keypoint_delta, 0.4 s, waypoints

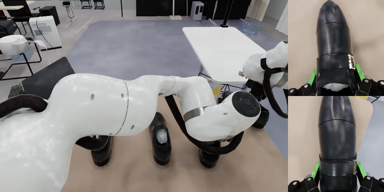R 510 582 637, -5 99 13, 95 0 31, 75. L 267 586 445, 9 91 40, 98 0 -22, 75. Camera 628, 0 63 78, 100 0 0

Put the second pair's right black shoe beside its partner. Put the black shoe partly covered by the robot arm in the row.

R501463499519500505483499493 L500430499482501503518501495
